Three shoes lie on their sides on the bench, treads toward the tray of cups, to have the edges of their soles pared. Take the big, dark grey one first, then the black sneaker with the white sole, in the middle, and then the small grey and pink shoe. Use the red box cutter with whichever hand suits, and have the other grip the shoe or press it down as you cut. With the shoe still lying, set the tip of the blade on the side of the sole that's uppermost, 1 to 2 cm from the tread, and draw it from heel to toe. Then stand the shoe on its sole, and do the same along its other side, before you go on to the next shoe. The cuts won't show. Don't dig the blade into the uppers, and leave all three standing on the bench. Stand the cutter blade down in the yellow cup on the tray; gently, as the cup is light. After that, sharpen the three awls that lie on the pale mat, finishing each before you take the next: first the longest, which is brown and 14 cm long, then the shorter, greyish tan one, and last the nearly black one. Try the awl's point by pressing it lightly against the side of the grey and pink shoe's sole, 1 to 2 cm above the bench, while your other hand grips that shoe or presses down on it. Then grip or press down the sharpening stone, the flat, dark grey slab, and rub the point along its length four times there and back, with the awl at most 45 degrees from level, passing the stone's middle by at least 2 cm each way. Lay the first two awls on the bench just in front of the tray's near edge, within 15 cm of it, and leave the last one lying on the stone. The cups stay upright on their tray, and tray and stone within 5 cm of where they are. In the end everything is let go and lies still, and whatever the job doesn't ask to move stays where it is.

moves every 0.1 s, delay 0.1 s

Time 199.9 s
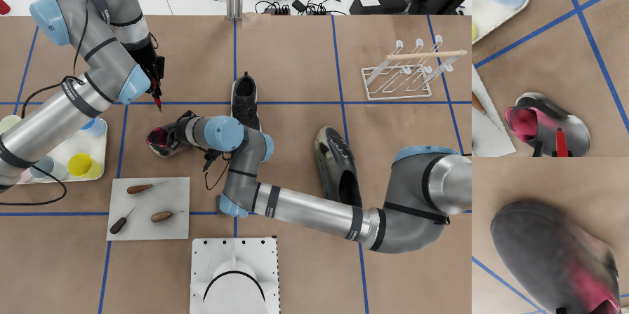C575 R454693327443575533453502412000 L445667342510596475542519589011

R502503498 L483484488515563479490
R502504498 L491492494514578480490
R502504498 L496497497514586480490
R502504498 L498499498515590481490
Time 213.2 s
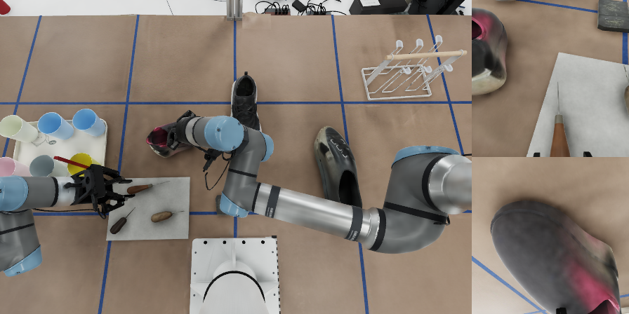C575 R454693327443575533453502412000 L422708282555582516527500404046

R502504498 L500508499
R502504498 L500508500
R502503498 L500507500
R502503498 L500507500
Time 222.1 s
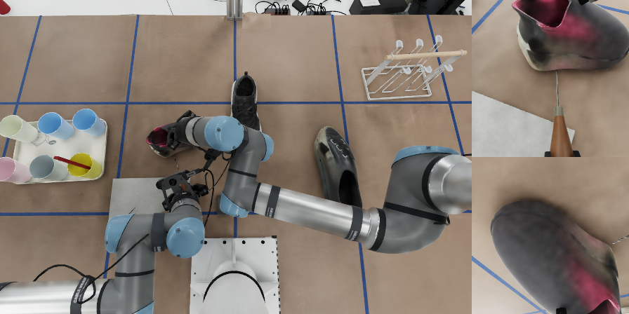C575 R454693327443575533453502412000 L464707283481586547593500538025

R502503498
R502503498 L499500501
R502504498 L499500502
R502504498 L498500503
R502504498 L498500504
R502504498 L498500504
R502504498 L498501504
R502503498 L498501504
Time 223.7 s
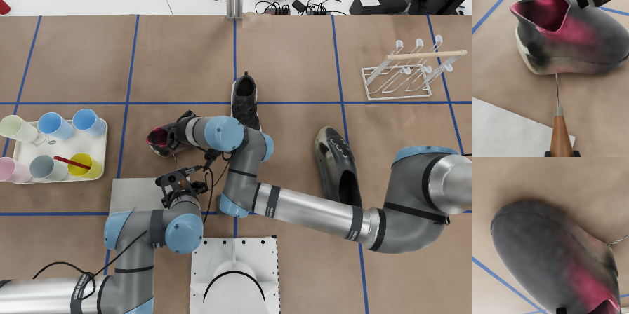C575 R454693327443575533453502412000 L464708285482586547593500537025

R502503498 L498501503
R502503498 L499501502
R502504498 L499501502
R502504498 L499501502
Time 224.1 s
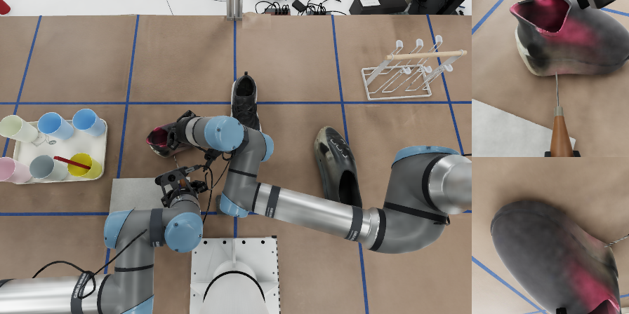C575 R454693327443575533453502412000 L463708286481586547593500537025

R502504498 L499501502
R502504498 L498500502
R502503498 L498500502
R502503498 L499500502
R502503498 L499500502
R502504498 L499500502
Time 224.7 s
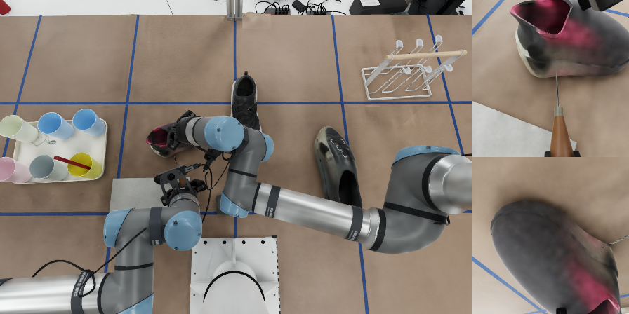C575 R454693327443575533453502412000 L463708286481586547593500537025

R502504498
R502504498 L499500502
R502504498
R502503498 L500500502
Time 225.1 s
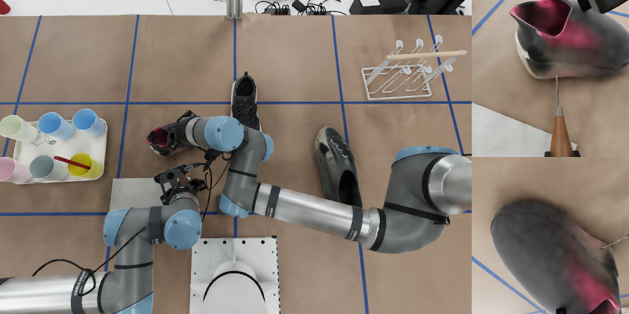C575 R454693327443575533453502412000 L462708287481587547593500537025

R502504498 L500500500
R502503498
R502504498 L500499499
R502504498
R502504498
R502503498 L500499500
R502503498
R502503498
R502504498 L501497496
R502504498 L503494492
R502504498 L505484486
R502504498 L508475482
R502504498 L508462478
R502504498 L506452476
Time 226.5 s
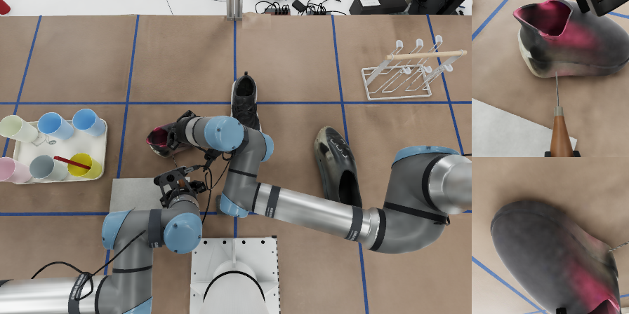C575 R454693327443575533453502412000 L463705284481586547593500538025

R502504498 L504459481
R502504498 L502470487
R502503498 L502482492
R502503498 L502490496
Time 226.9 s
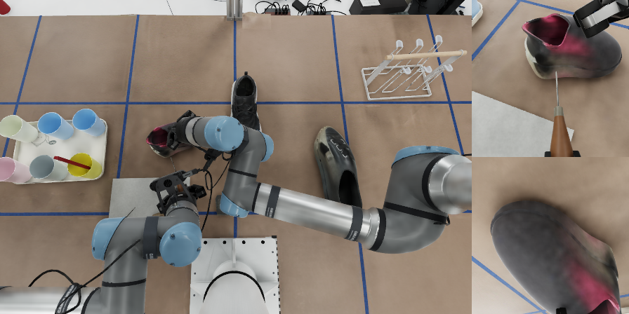C575 R454693327443575533453502412000 L464695280481586547593500538025

R502503498 L502495497
R502504498 L502497498
R502504498 L501498499
R502504498
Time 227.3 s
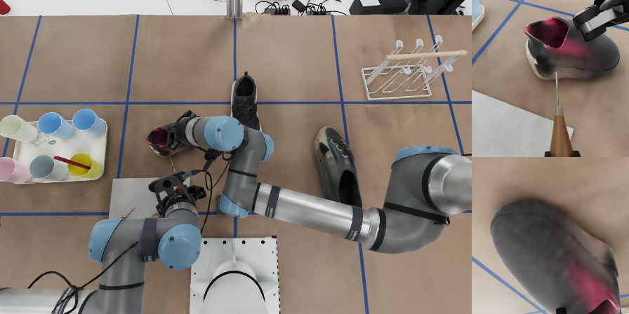C575 R454693327443575533453502412000 L464694279481586547593500537025

R502504498
R502504498
R502503498
R502503498
R502496498
R502490498
R516472501
R531455505
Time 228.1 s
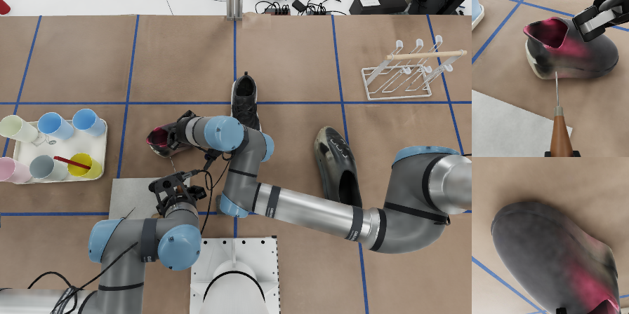C575 R454691326443575532453502412000 L465694279482586547593499537025

R530460506
R525469506
R516482503
R509491502
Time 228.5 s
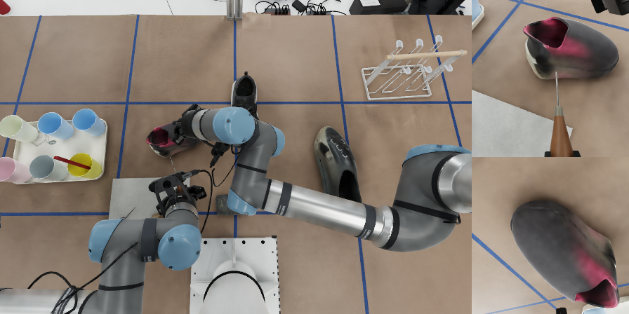C575 R460682327443575532453502412000 L464694279481586547593500537025

R505496501
R503498501
hold
hold
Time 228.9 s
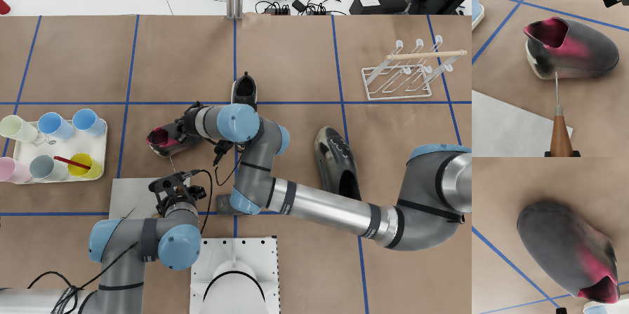C575 R461681328443576532453502412000 L464694279481586547593500537025

hold
R499502500
R499502500
R499502500
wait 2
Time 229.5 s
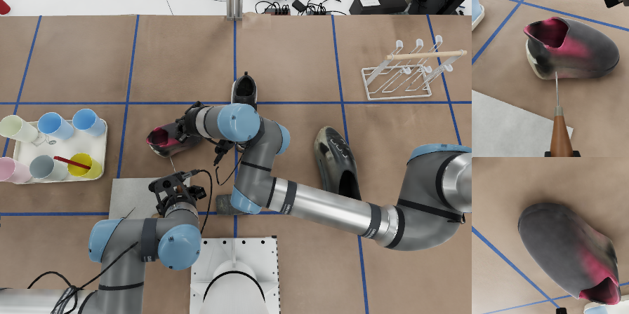C575 R462681328443576532453502412000 L464694279481586547593500537025

R498499499
R498498499
R499499499
hold
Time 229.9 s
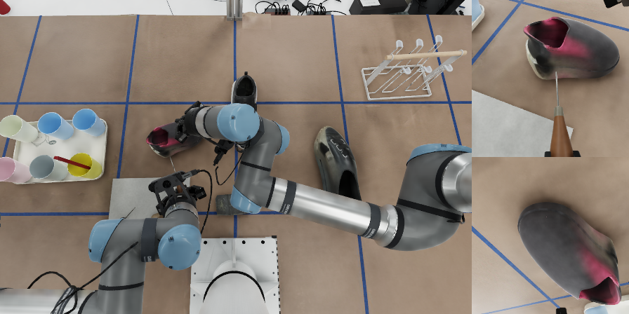C575 R461681328443576532453502412000 L464694279481586547593500537025

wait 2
R509510486497498498500
R534536451488494494500
R570564402475489489500
R567561408477490490500
R554546427481492492500
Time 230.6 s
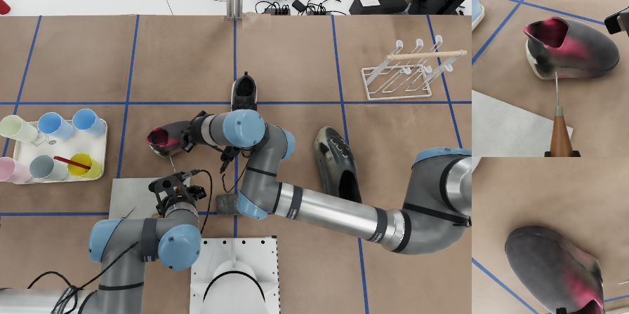C575 R470691314446582520458494409000 L464694279481586547593500537025

R577550400475490489500
R561537422480492492500
R590542388471489488500
R573530411477492491500
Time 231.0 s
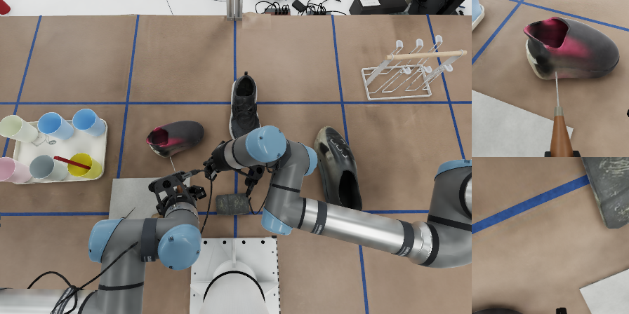C575 R484700296451587503463483409000 L464694279481586547593500537025

R586526397473491489500
R565516423480494492500
R559511431482494492500
R541506454488496495500
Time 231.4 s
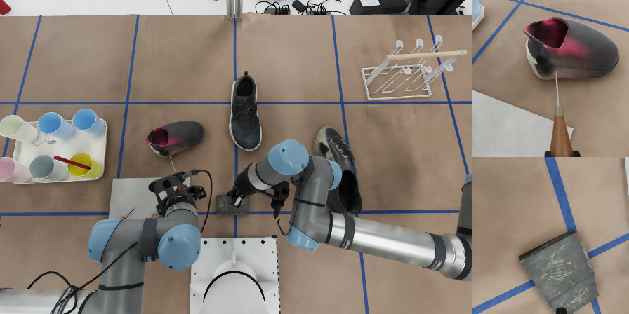C575 R502707274458589482467467411000 L464694279481586547593500537025

R527503471492498496500
R516502484496499498500
R508501492
R504501496
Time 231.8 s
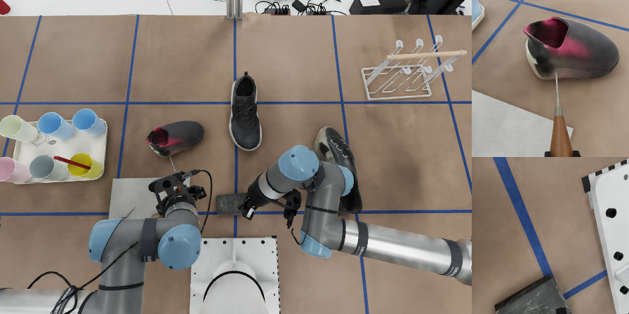C575 R510708265462589474468462413000 L464694279481586547593500537025

R503501498
R502500499
hold
hold
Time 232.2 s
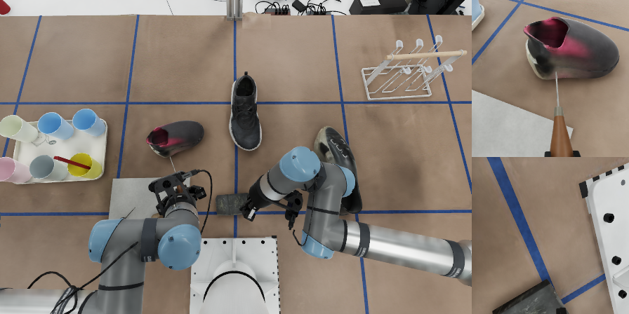C575 R511708264463589474468461414000 L464694279481586547593500537025

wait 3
R499503501
R499505501
R499507501
R499508501
R499508500
R499508500
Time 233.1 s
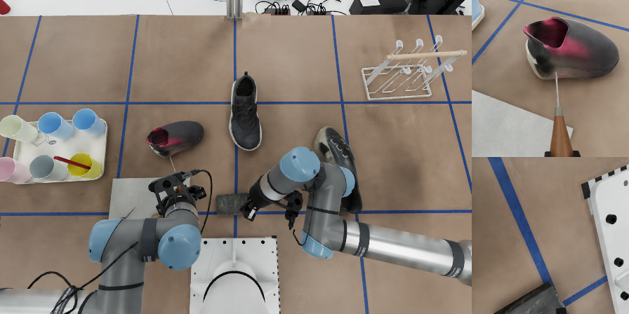C575 R511709265463589474468461414000 L464694279481586547593500537025

R499507500
R499506500
R499506500
R499505500
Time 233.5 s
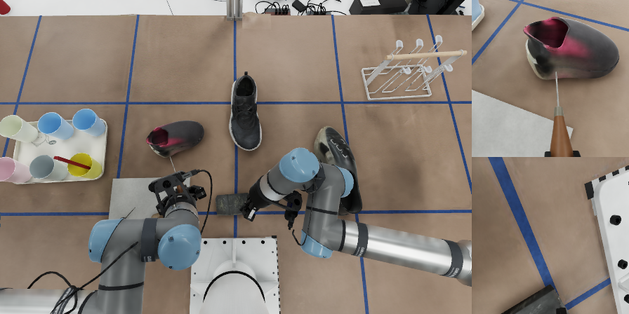C575 R511711265463589474468461414000 L464694279481586547593500537025

R499504500
R499504500
R499504500
R500505500
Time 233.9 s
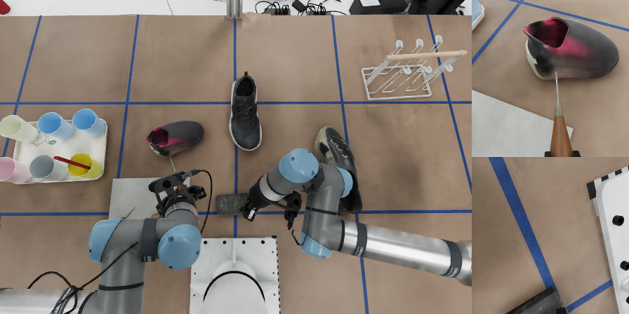C575 R511712264463589474468461414000 L464694279481586547593500537025

R500504500
R500504500
R500504501
R500504501
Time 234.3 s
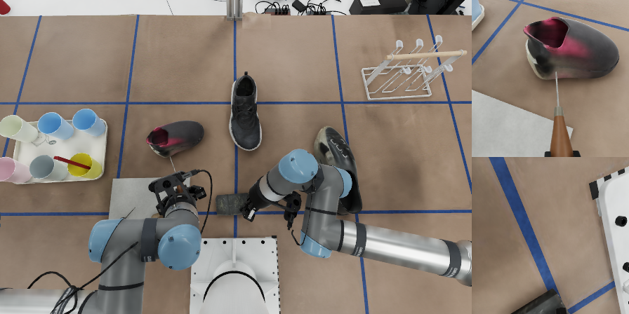C575 R511713264462589474468461414000 L464694279481586547593500537025

R501504501
R501503501
R501503501
R502503501
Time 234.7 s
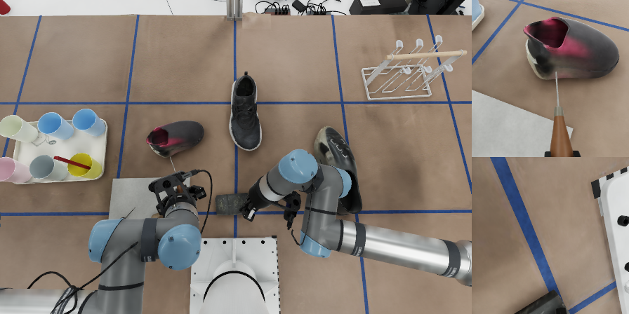C575 R510713265462589474469461413000 L464694279481586547593500537025

R502503501
R502503501
R502503501
R502503501
R502503501
R502503501
R503503501 L501500499499505498490
R503503501 L502500499499510496490
R503503501 L503499498498517494490
R503503501 L504498498497522492490
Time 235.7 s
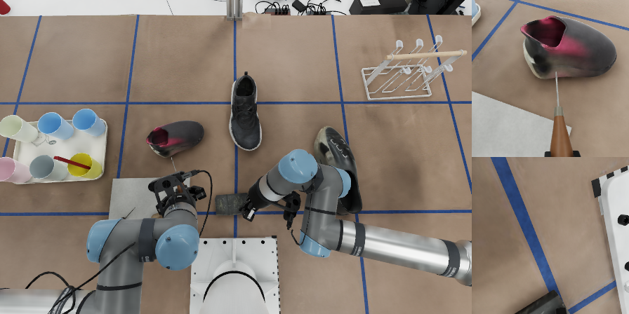C575 R510713265462589474469461413000 L465694279485587547594498533025

R503503501 L505498497496526490490
R503503501 L505497497496529489490
R503503501 L505497496495530489490
R503503501 L505497497494531489490
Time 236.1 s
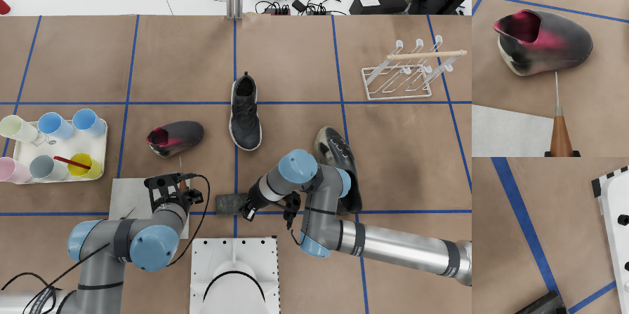C575 R510713265462589474469461413000 L466694278500589546599492515025

R503503501 L505497496493531490490
R503503501 L505497496492531491490
R503503501 L504497496492531491490
R503503501 L504498496491531492490
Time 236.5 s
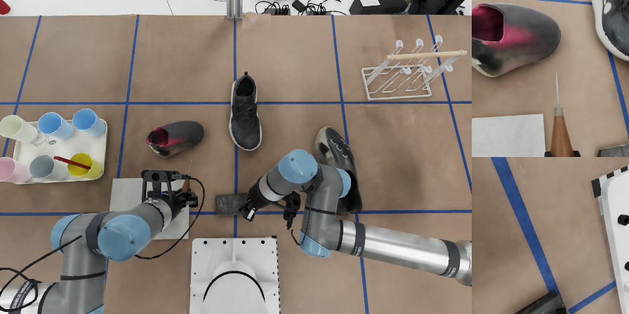C575 R510713265462589474469461413000 L468693277519591538598483490025

R503503501 L504498496491531492490
R503503501 L504499496490531493490
R503503501 L503499495490531494490
R503503501 L503500495489531495490
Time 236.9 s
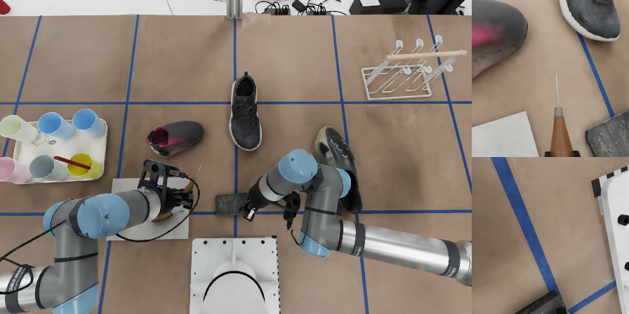C575 R510713265462589474469461413000 L469693276533591524591475467025

R503503501 L503500495489531496490
R503503501 L503500495488531496490
R503503501 L504500495488531497490
R503503501 L503500496488530498490
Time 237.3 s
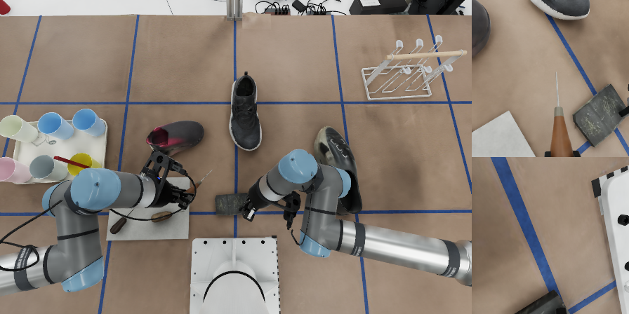C575 R510713265462589474469461413000 L470693275540591505579468448025

R503503501 L502500497491524499490
R503503501 L502500497491522500490
R503503501 L501501497492520501490
R503503501 L501501497492519501490
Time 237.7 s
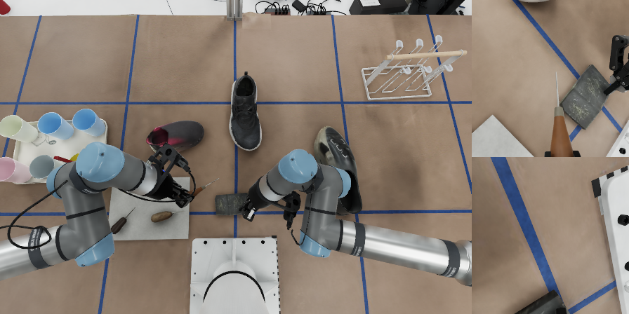C575 R510713265462589474469461413000 L471693274540591487564462433025

R503503501 L501501498492519501490
R503503501 L501502498492519502490
R503503501 L502502498492520502490
R503503501 L502502498492520503490
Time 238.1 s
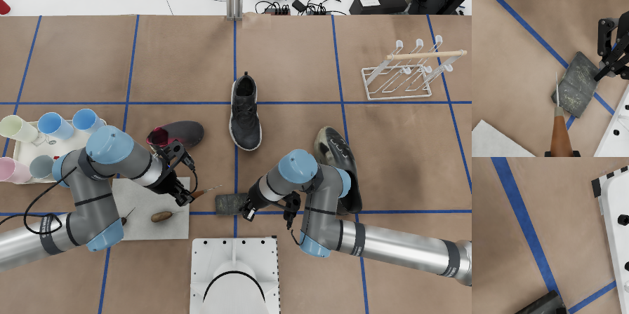C575 R510713265462589474469461413000 L471693273537590476555458427025

R503503501 L502502497492520503490
R503503501 L502501497492520503490
R503503501 L501501498494515502490
R503503501 L501501498494515503490
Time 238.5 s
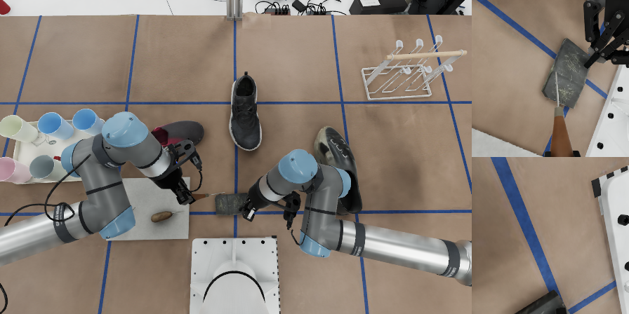C575 R510713265462589474469461413000 L472694272528589463541454421025

R503503501 L501501498494516503490
R503503501 L500501499496512503490
R503503501 L500500500497509502490
R503503501 L500500500498505501490
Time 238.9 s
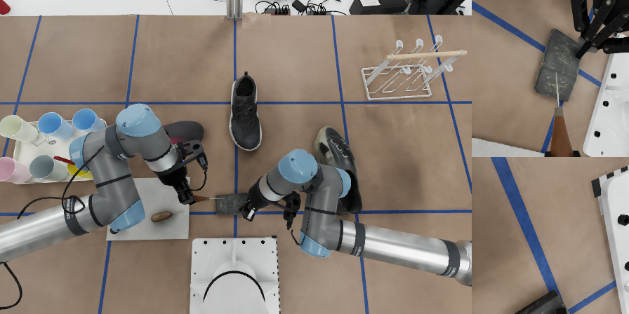C575 R510713265462589474469461413000 L472694271522588457533452419025

R503503501
R503503501
R503503501
R503503501
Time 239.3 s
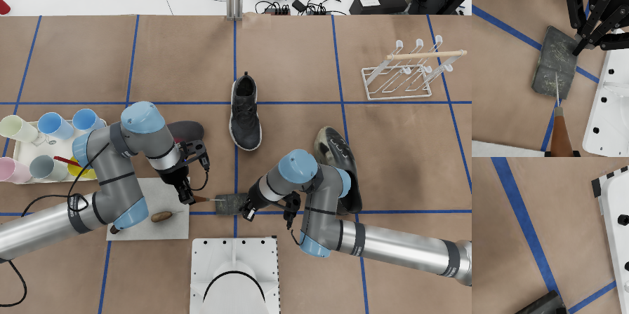C575 R510713265462589474469461413000 L472694271521587456532451419025

R503503501
R503503501
R503503501
R503503501
R503503501 L498506499
R503503501 L495511498500500501490
R503503501 L494515498
R503503501 L492513497499502504490
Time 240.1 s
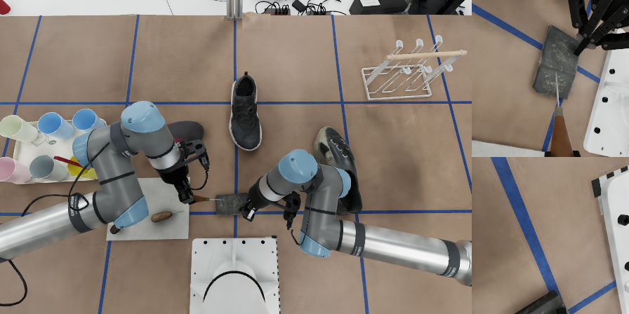C575 R510713265462589474469461413000 L471695272521587456532451419025

R503503501 L492509497498504506490
R503503501 L499506498498504506490
R503503501 L508503499498503505490
R503503501 L515502500499502503490
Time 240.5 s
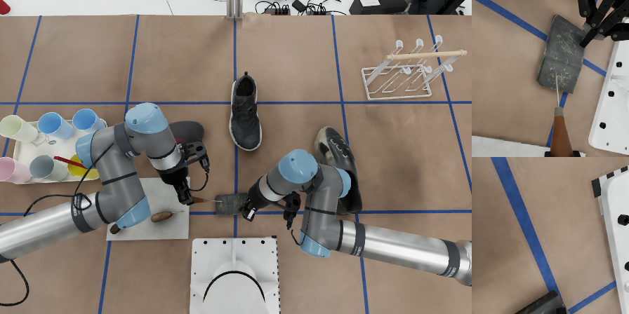C575 R510713265462589474469461413000 L470698271516587454532451419025

R503503501 L520502500
R503503501 L523501501
R503503501 L519501500
R503503501 L519501501499501501490
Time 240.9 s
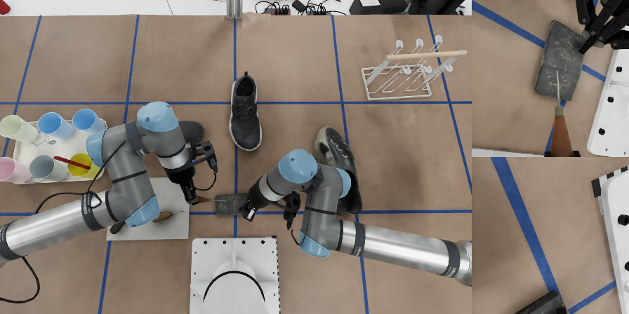C575 R510713265462589474469461413000 L475698272514587453532451419025

R503503501 L520501501
R503503501 L522501501
R503503501 L523500500
R503503501 L524500500
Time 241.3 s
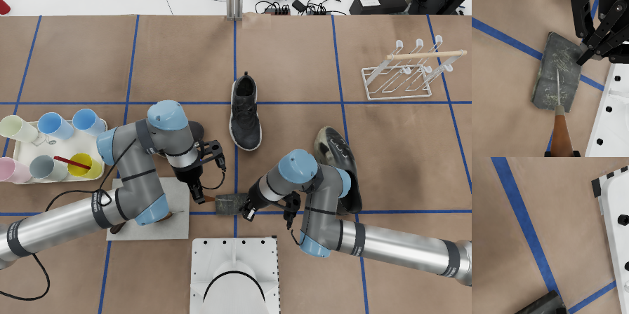C575 R510713265462589474469461413000 L479698272513587453532451419025

R503503501 L521500500
R503503501 L515501500
R503503501 L510501500
R503503501 L500501499
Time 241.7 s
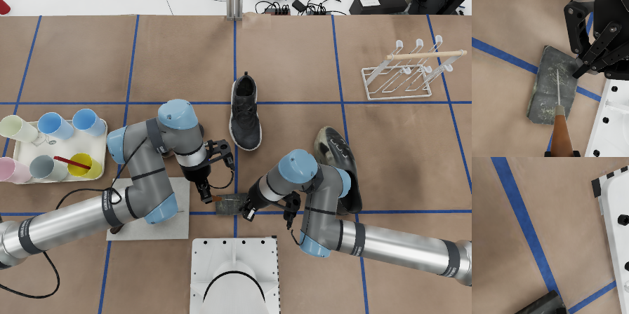C575 R510713265462589474469461413000 L484698273513587453532451419025

R503503501 L491501498
R503503501 L484501497500501500490
R503503501 L479501497
R503503501 L477501498499502500490
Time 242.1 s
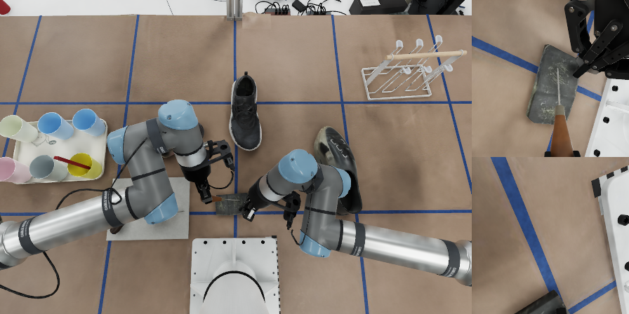C575 R510713265462589474469461413000 L482698272513587452532451419025

R503503501 L480500498
R503503501 L479500498
R503503501 L478500498
R503503501 L477500498
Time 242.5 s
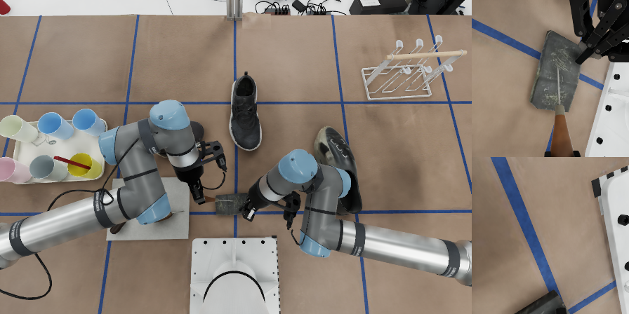C575 R510713265462589474469461413000 L477698272512587452531450419025

R503503501 L476501498
R503503501 L475501498500501501490
R503503501 L479500499
R503503501 L484500499
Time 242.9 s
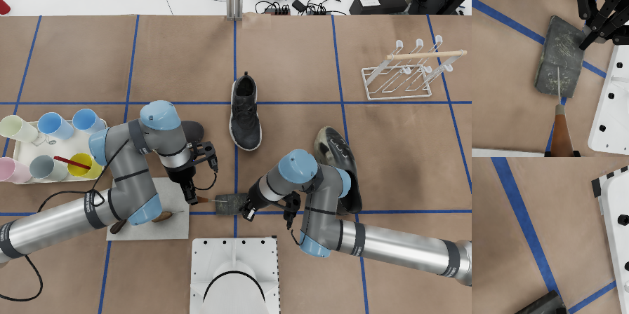C575 R510713265462589474469461413000 L472699272512587452531450419025

R503503501 L488500499
R503503501 L499500500
R503503501 L507500500499501500490
R503503501 L515500501
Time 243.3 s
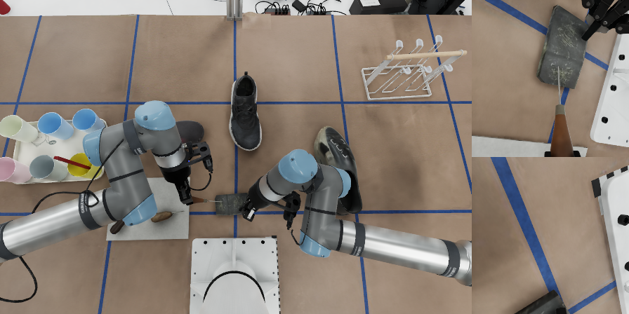C575 R510713265462589474469461413000 L469699271511587451530451419025

R503503501 L520501502
R503503501 L523501501
R503503501 L519501500
R503503501 L520501500
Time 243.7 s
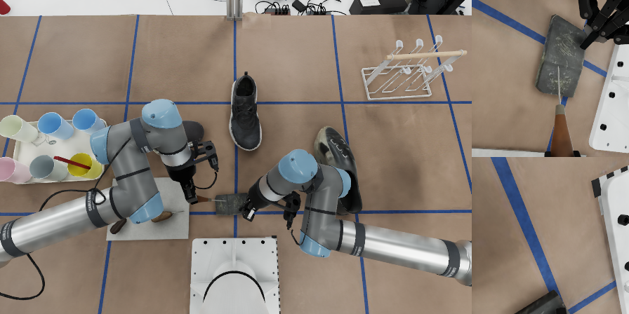C575 R510713265462589474469461413000 L473699272511586451530450419025

R503503501 L520501500
R503503501 L522501501
R503503501 L523501501500501501490
R503503501 L524500501
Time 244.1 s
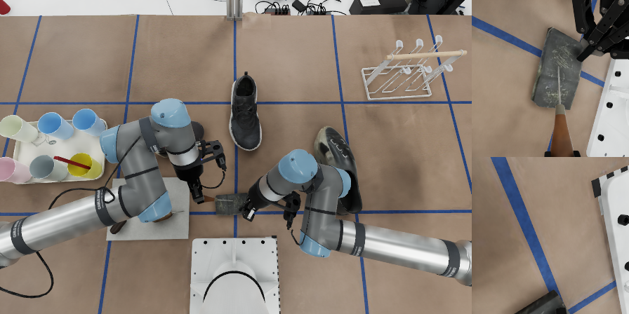C575 R510713265462589474469461413000 L479699273511586451530450419025

R503503501 L521500500
R503503501 L515500500
R503503501 L510501499
R503503501 L500501499
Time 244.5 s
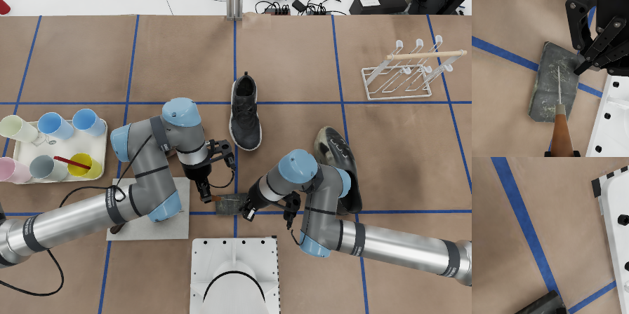C575 R510713265462589474469461413000 L483699273510586451530450419025

R503503501 L492501498
R503503501 L485501498499501501490
R503503501 L479501497
R503503501 L476501498
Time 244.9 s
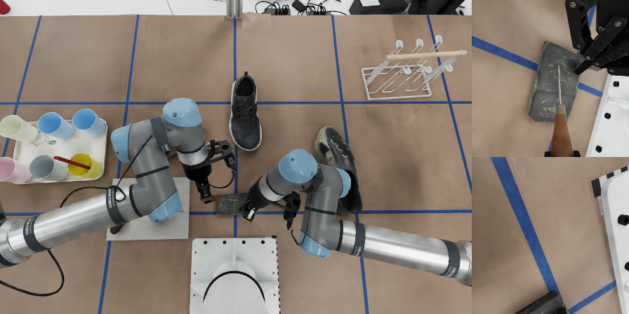C575 R510713265462589474469461413000 L481699273510586450530450419025

R503503501 L479501498
R503503501 L479501498
R503503501 L478500498
R503503501 L477500498
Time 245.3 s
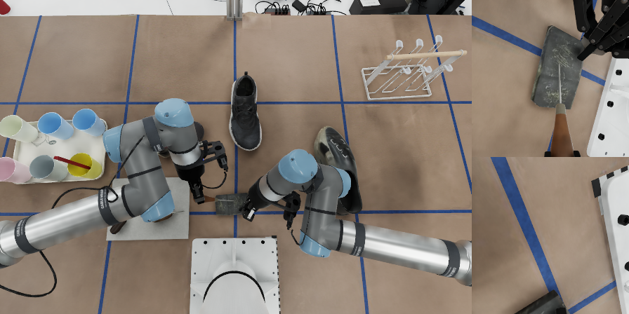C575 R510713265462589474469461413000 L476699272509586450530450419025

R503503501 L476500498500501500490
R503503501 L475500498
R503503501 L478500498
R503503501 L484500499499501500490
